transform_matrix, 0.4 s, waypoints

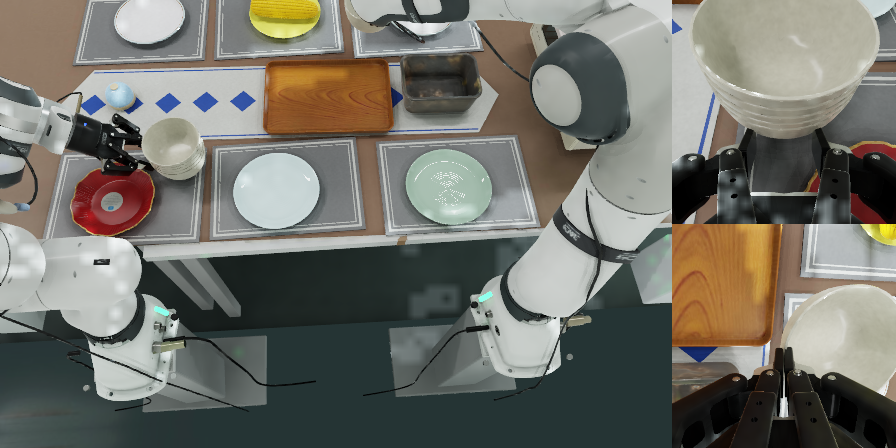R 580 -140 158, 25 2 -97, 97 8 25, 4. L 323 362 43, 0 -75 -67, -100 0 0, 47. Camera -257 -12 931, 41 -2 -91, -5 -100 0
right matrix: -0.084 0.965 0.247 0.580 0.996 0.082 0.019 -0.140 -0.002 0.247 -0.969 0.158; gripper: 0.004
left matrix: 0.004 -1.000 -0.002 0.323 -0.667 -0.001 -0.745 0.362 0.745 0.004 -0.667 0.043; gripper: 0.047

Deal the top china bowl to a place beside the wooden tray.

right matrix: -0.082 0.963 0.258 0.611 0.997 0.081 0.015 -0.159 -0.006 0.258 -0.966 0.097; gripper: 0.000
left matrix: 0.003 -1.000 0.000 0.323 -0.667 -0.001 -0.745 0.361 0.745 0.002 -0.667 0.043
